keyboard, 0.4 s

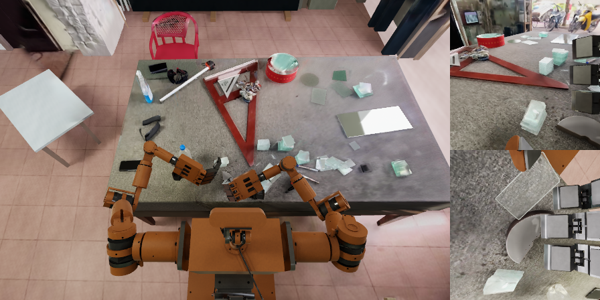R 77 1311 454, 1 92 39, 91 15 -39, 33, tips -134 -52 132, -145 -104 127, -108 -120 125, -86 -144 112. L -146 1211 584, 15 50 85, 93 -37 5, 78, tips -132 52 135, -171 140 127, -146 168 126, -119 192 115. Camera 1374, -1 87 49, 100 1 0

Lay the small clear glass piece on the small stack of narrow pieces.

R> d8 r11 w17 k1 e3 x1 L> x1
